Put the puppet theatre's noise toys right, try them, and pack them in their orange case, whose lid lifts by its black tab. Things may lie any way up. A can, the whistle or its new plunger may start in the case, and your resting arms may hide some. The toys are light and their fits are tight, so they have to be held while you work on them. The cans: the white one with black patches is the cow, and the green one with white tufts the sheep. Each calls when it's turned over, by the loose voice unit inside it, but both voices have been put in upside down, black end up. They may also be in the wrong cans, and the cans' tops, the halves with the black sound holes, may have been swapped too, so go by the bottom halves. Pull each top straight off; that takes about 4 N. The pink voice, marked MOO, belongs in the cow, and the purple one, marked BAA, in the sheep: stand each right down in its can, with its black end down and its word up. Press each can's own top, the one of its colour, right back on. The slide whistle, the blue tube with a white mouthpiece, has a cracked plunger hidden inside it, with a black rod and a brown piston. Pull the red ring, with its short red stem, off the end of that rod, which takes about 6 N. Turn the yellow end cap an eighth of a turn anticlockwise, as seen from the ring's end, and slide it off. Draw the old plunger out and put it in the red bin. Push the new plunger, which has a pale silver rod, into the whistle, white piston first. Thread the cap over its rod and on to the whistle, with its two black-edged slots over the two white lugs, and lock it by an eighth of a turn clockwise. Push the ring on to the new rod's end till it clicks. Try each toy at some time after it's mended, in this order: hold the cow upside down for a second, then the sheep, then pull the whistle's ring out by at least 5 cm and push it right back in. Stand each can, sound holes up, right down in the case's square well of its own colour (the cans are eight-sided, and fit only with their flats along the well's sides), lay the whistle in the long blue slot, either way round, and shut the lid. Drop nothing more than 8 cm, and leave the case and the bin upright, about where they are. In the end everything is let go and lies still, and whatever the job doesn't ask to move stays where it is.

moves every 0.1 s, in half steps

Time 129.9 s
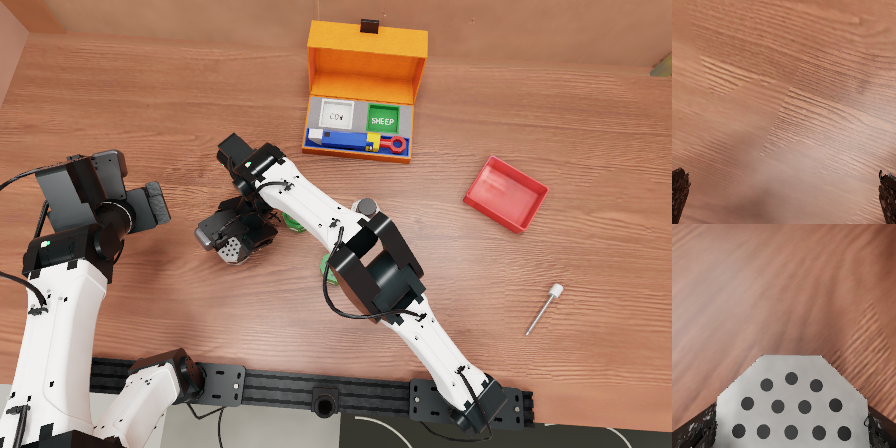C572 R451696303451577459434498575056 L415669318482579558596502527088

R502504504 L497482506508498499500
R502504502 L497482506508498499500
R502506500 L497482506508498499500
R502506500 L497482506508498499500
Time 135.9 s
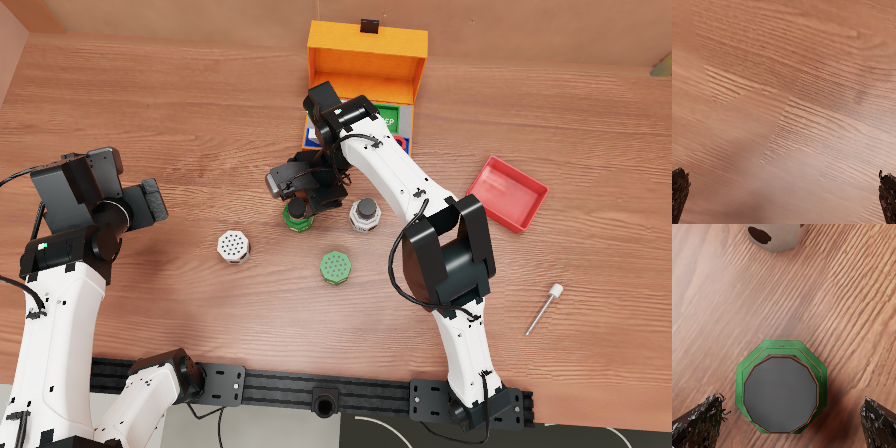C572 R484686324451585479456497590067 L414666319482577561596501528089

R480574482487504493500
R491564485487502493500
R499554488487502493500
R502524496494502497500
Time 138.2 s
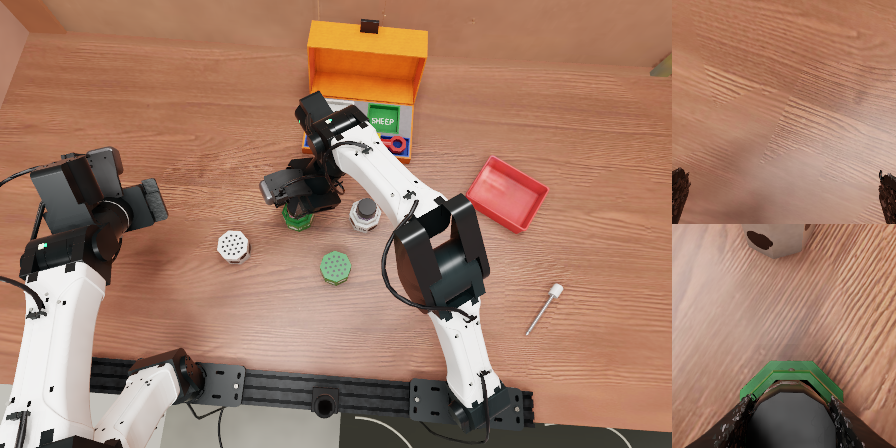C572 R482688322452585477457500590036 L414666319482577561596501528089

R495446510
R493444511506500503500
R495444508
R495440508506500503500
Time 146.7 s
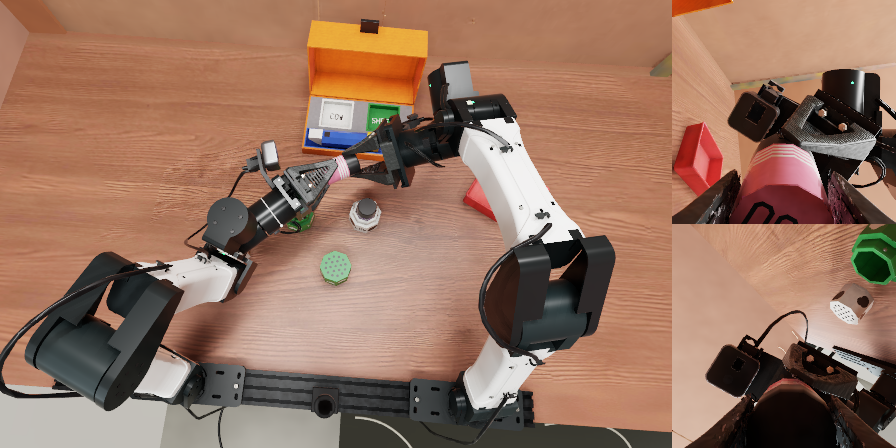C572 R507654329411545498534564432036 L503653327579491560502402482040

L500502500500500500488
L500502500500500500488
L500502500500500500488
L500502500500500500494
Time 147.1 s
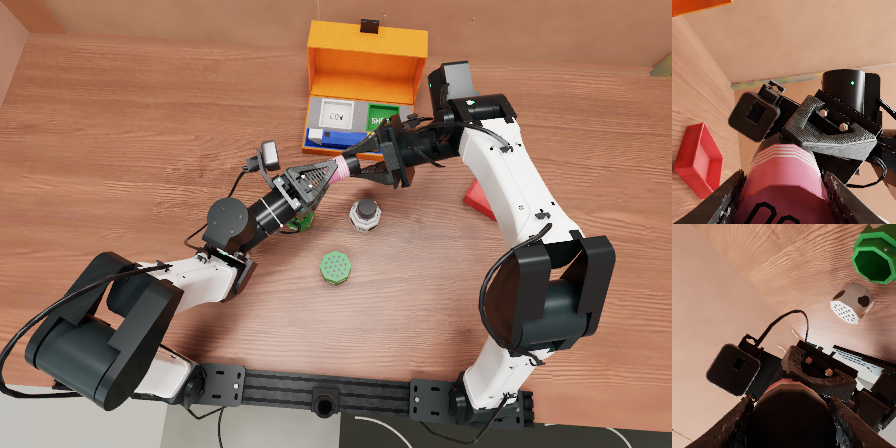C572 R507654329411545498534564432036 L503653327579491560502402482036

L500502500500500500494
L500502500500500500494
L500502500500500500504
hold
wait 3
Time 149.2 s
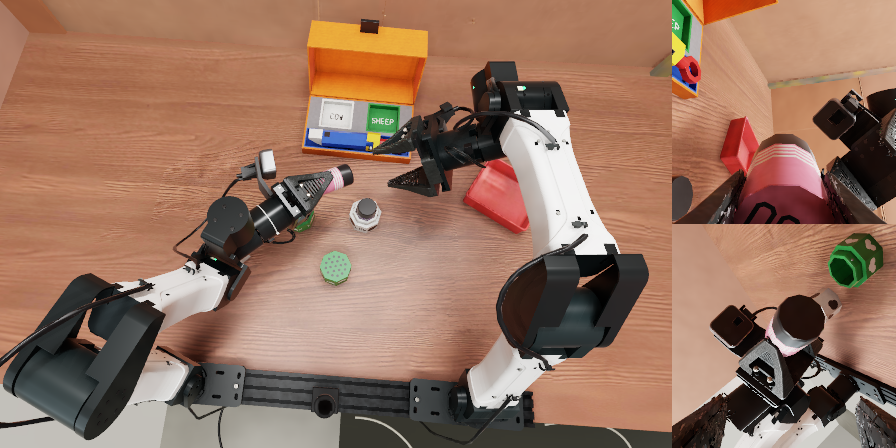C572 R521649324415552500547576455062 L499660324577509563522403488036

R522546476585452460500 L435490490536484571500
R524552478583452459500 L437474496543490575500
R528556479578450457500 L438478498541496581500
R530554479576448455500 L438474501542502585500
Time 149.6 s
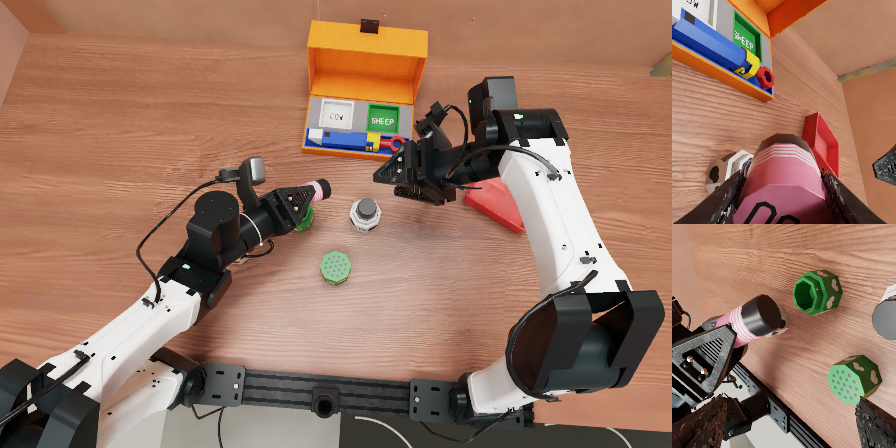C572 R523655319424565506565576502062 L490664320567535565558421483036

R531554483574446453500 L436474500540512587500
R533554483574446453500 L434480500536518589500
R535552485572446451500 L434482498532526588500
R537552485570446450500 L436484498528532586500
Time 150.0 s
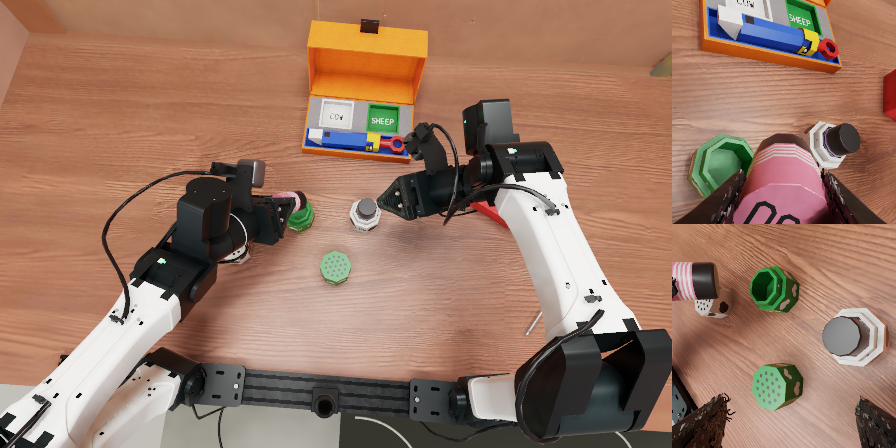C572 R526661315436575515572552547062 L480667317553559561584455471036

R537550485567444446500 L436492498522538584500
R537552485565444444500 L438502500513544581500
R532556495556452449500 L448502503510540567500
R526560504546460454500 L456502504509536555500
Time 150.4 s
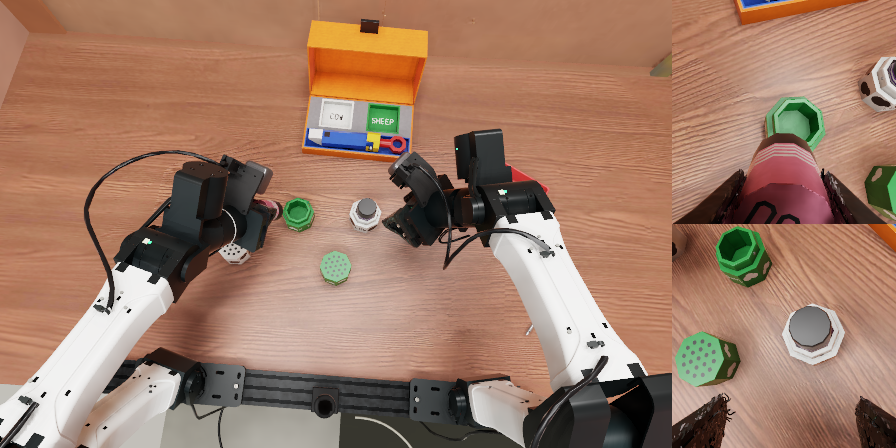C572 R528667312447581525563518575062 L472669314539576552588485455036

R513562515527476465500 L470492507509524533500
R502562522514488477500 L481488510510514519500
R502544520505496486500 L493480507511508507500
R507538509497500488500 L502474500508506501500
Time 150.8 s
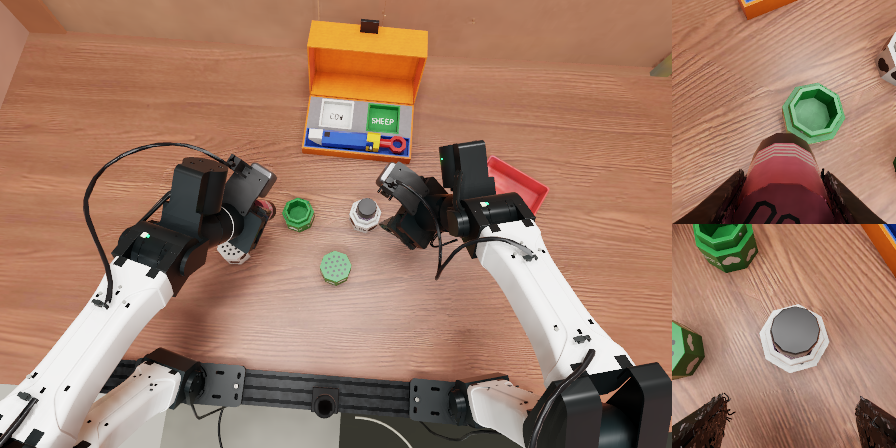C572 R528673315452582531555500583062 L470670315535579550584498445036

R510528505495502490500 L502474498508502499500
R510524505495504492500 L500474500508502499500
R508522505495504492500 L498476500506500499500
R508522505495504492500 L498480500
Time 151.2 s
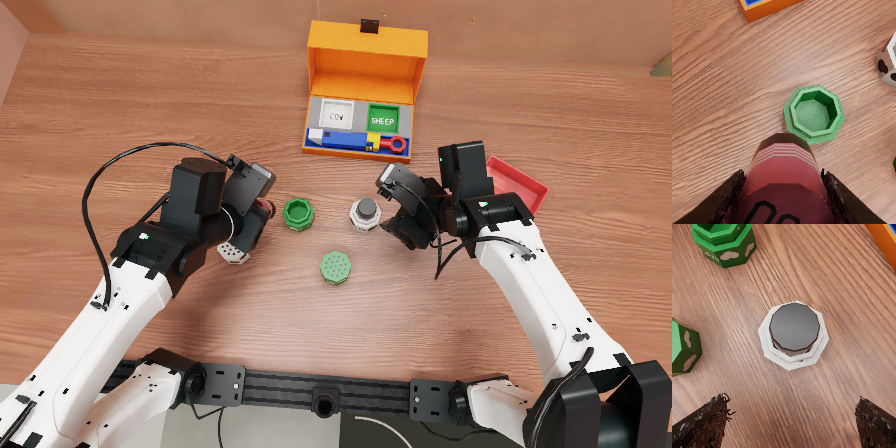C572 R528674315454583531555499584062 L470669315535579551583499445036

R508522505495504494500 L498480500
R508522505495504494500 L500480500
R508522505495504494500 L500480500
R508522505495504494500 L500480500
R508522505495504494500 L500480500
R508522505495504494500 L500480500
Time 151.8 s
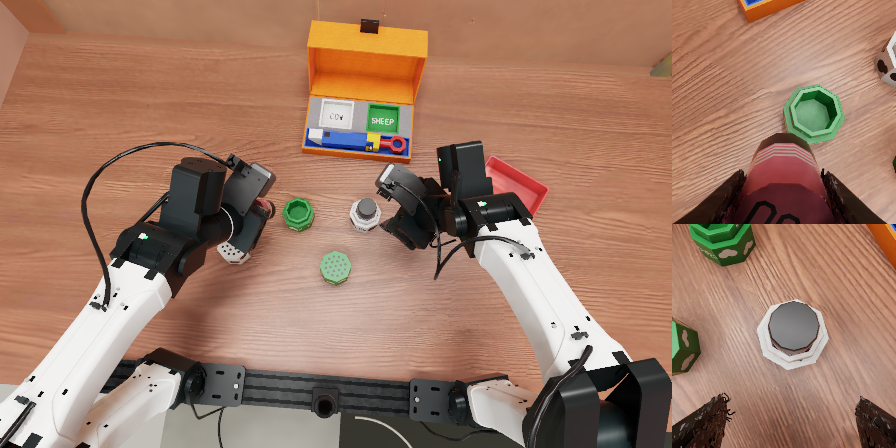C572 R528675315454583531555499584062 L470668315535579551583499445036

R508518505495504494500 L500482500
R506512503 L500488500
R504504504 L500494500
hold
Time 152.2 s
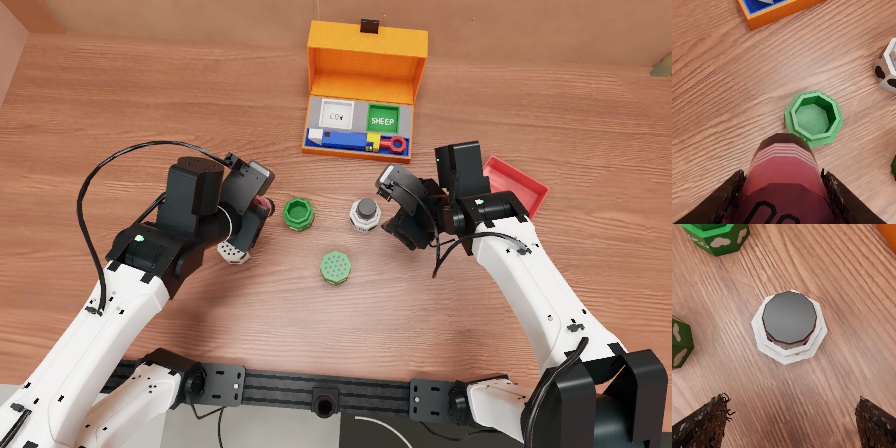C572 R529677315456585530556499583062 L470667315535578553584500445036

hold
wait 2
R491494509504514502500
R479488514508528503500
R471506511500542504500
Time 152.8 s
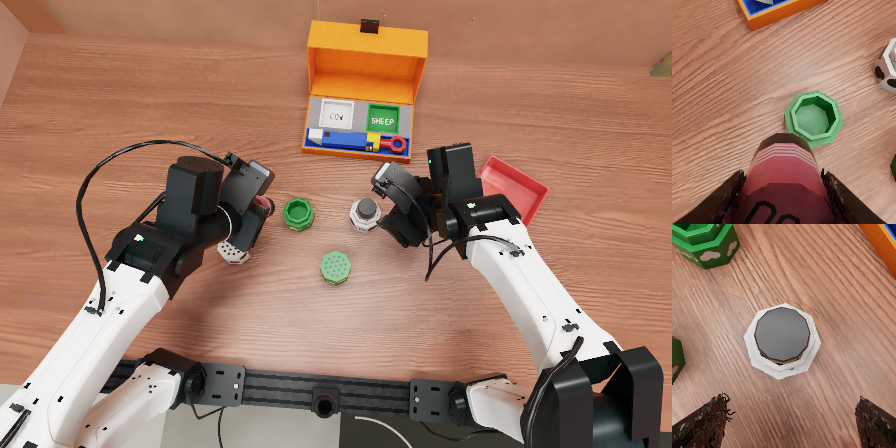C572 R526678317458584535560497580062 L470666315535578553583500445036

R475520508492550503500
R477524514492558503500
R480526518492560503500
R484538522492550501500
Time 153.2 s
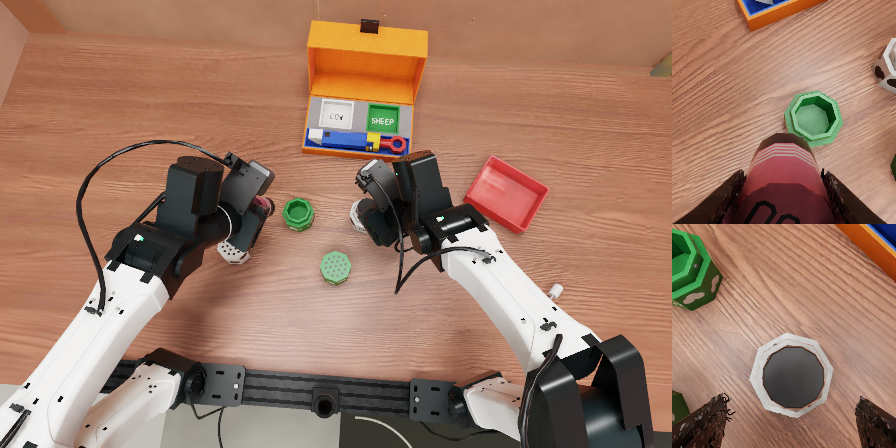C572 R519681320465583543577499564062 L470666315535578553583500445036

R490548527494540501500
R494552527496526498500
R494552523496516498500
R499534514498510498500
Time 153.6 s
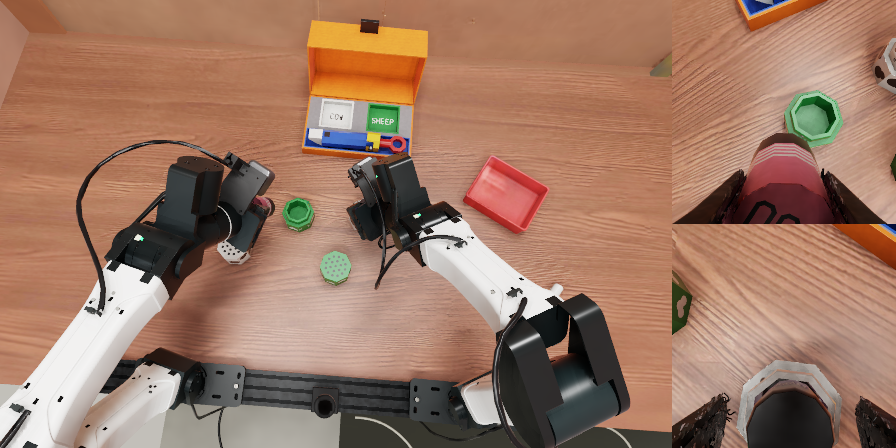C572 R517688324470584545583500555062 L470666315535578552583500445036

R503516506498506498500
hold
hold
hold
R500500502502502500494
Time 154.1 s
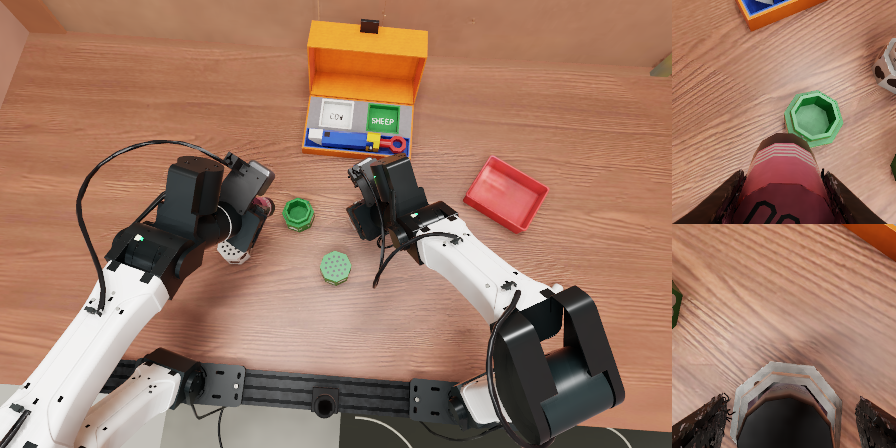C572 R517690324471584545584500554061 L470666315535578552583500445036

R500500500502502500494
R500500500500502500488
R502500498500502500488
R500500498500502500488
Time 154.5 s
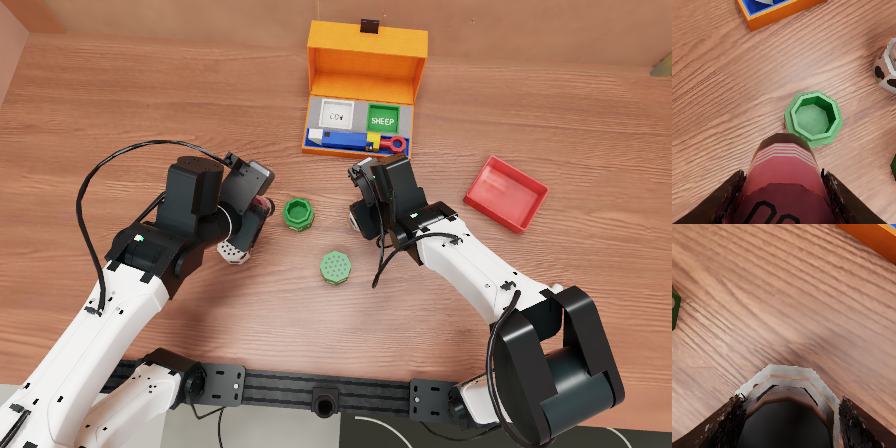C572 R517690325471584546585500553047 L470666315535578553583500445036

R500500498500500500488
R500500498500500500488
R502500500500500500488
R502500500500500500494
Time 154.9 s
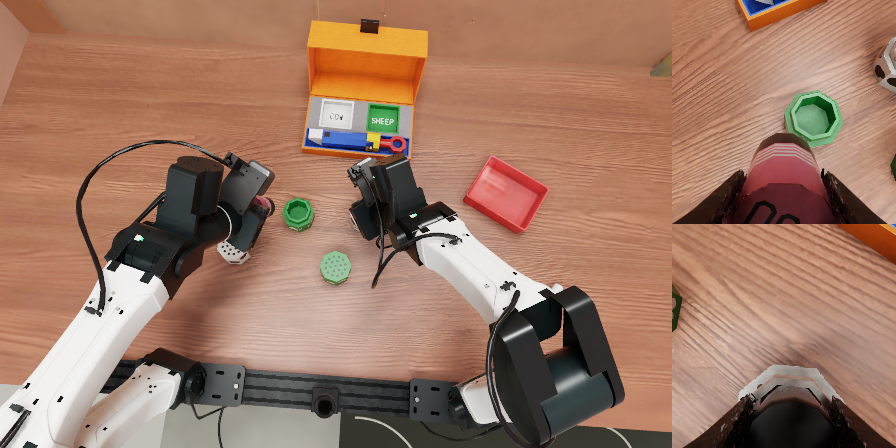C572 R517690325471584546585500553037 L470666315535578553583500445036

R502500500500500500494
R498464504504500502494
R497428510510500503504
R495414512510500505500
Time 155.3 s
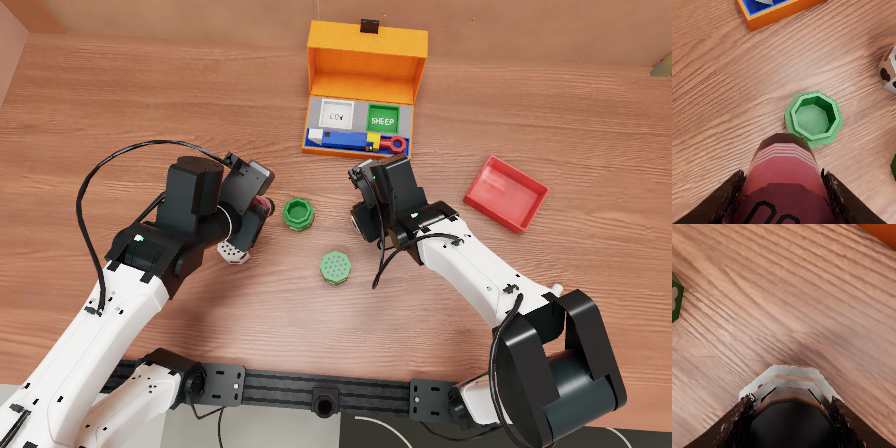C572 R518689323472586543585501553037 L470666315535578553583500445036

R492402521515500507500
R492404523515500507500
R494410519514500505500
R494426519514500505500
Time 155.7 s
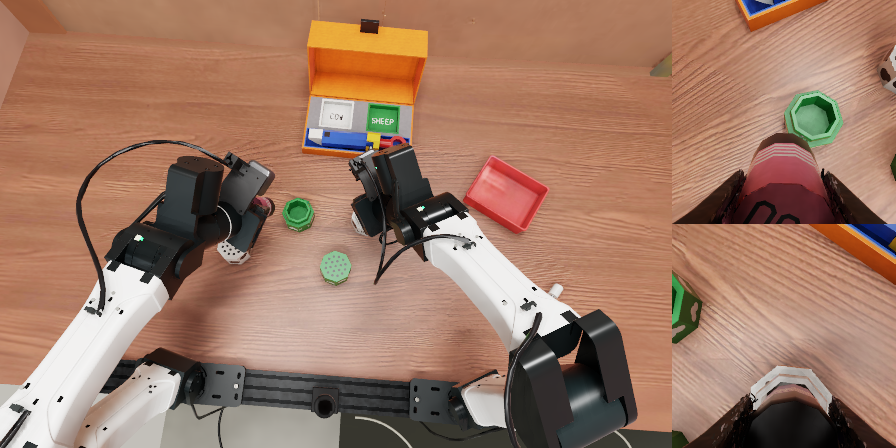C572 R517681323472585545585500553037 L470666315535578553583500445036

R494440519512500505500
R514428517512506505500
R531408515512510505500
R568396498515522507500
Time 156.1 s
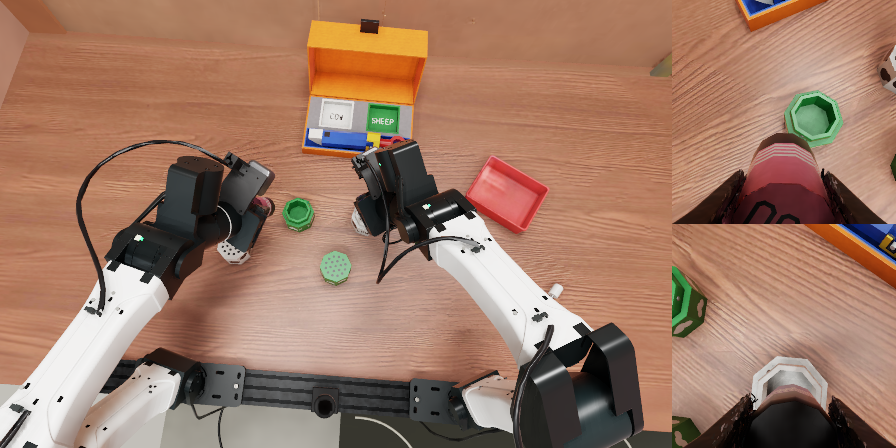C572 R519678322473586543585501552037 L470666315535578553583500445036

R601394485517532509500
R618396469519536508500 L526512500490506505500
R621410457517538507500 L552524497483512510500
R616420450514534505500 L592538498471520517500
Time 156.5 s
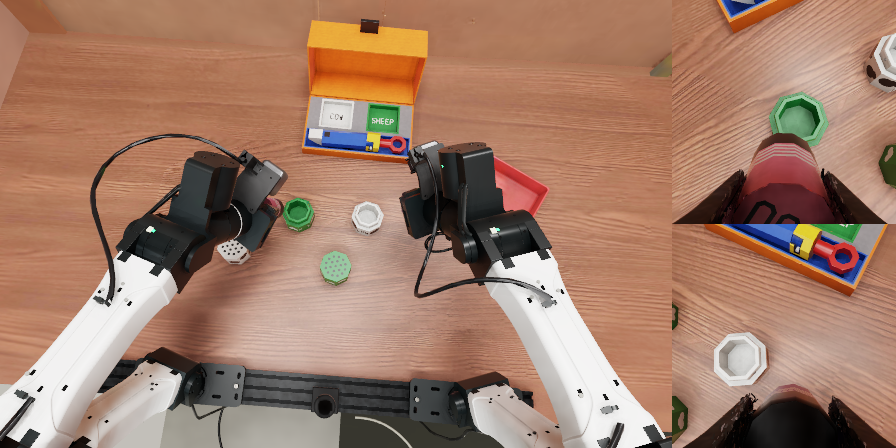C572 R538660317480581555594500534037 L476667314535581546579500439036

R612422446514532505500 L612548494464524525500
R588420456516526505500 L624546497466526529500
R567420468518520502500 L627542501471526531500
R535442485514508503500 L611532510480520526500
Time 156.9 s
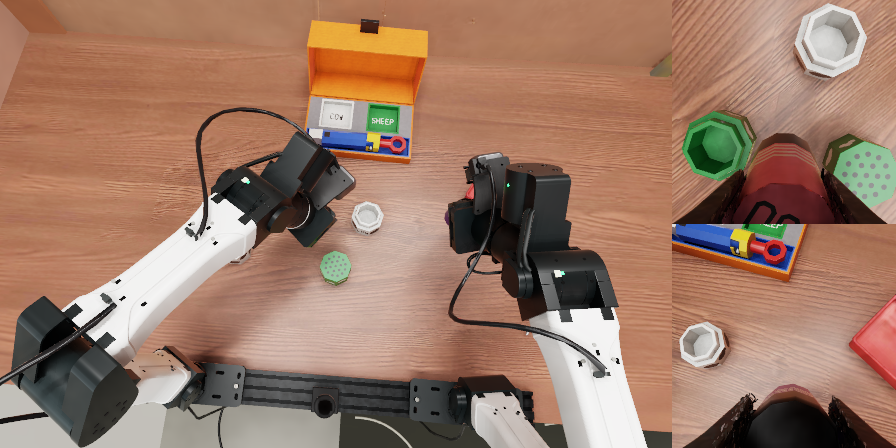C572 R553651309489578562598500518037 L498672312528593523566499425036

R516452499514502503500 L600524517488514521500
R499478506508496501500 L571522528493506513500
R493500507502496500500 L553528535497500506500
R495500507 L522532524497496506500
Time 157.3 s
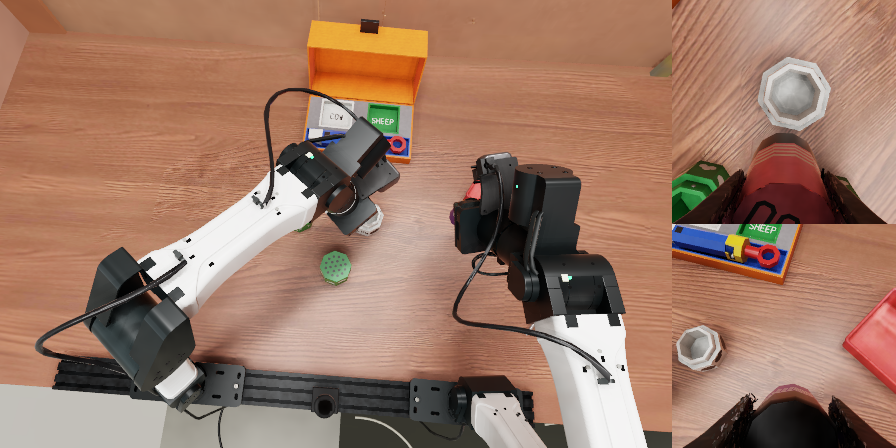C572 R554650309489577563599500517037 L510673316525595519561500421036

R496498504 L505530512497496506500
R496496502 L498524502496496504500
R498494502 L500520502496496504500
R496494502 L500520500496496504500
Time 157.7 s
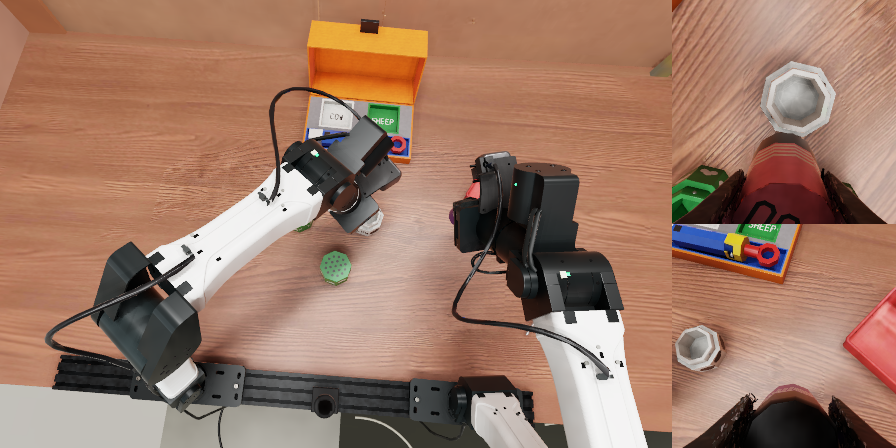C572 R554651310489577562599500517037 L511674317523595519561501421036

R498494502 L500520500496496502500
R498494502 L498522500494496505500
R496494502 L498522500494496505500
R496494500 L498522500494496503500
R498494500 L498524500494496505500
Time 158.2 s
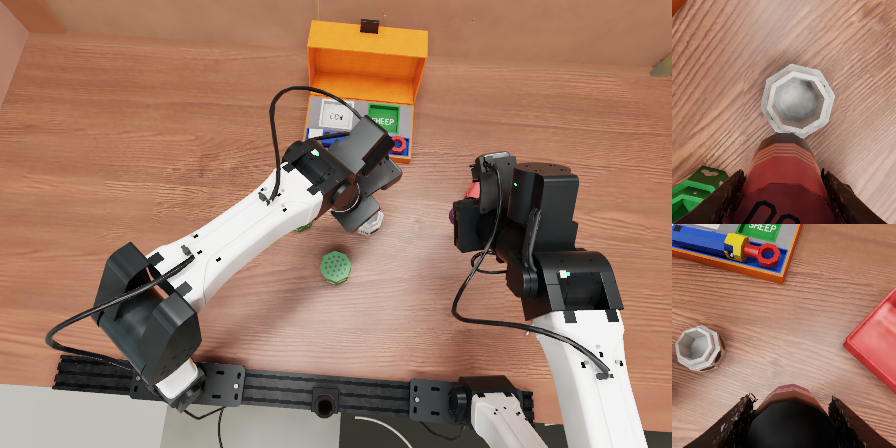C572 R554651310489577563599500517037 L511674317524595520562501421036

R498494500 L498524500494498505500
R498494500 L498524500494498505500
R498494500 L498524500494496505500
R498494500 L498526500494496505500
R498494500 L498526498494496505500
R498494500 L498526498494498505500
R498496500 L498524500494498505500
R498496500 L498524500494498505500
R498496500 L498522500496496502500
R498496498 L498520502
R498496498 L498520500496496502500
R498496498 L498520500
R498496498 L496520500496496504500
R498496498 L498520500496496504500
R498496498 L498520500
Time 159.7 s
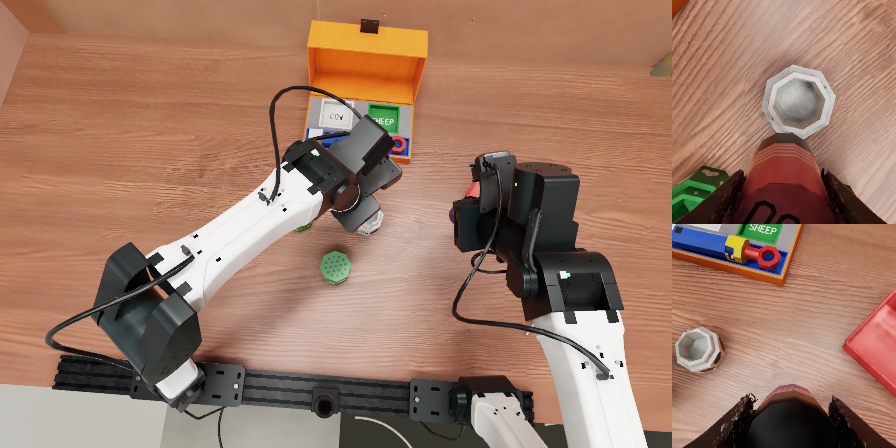C572 R554650310489577563598500517037 L511674318523595520562501421036

L498520500
L498520500
L498520500
L498520500
L498520500
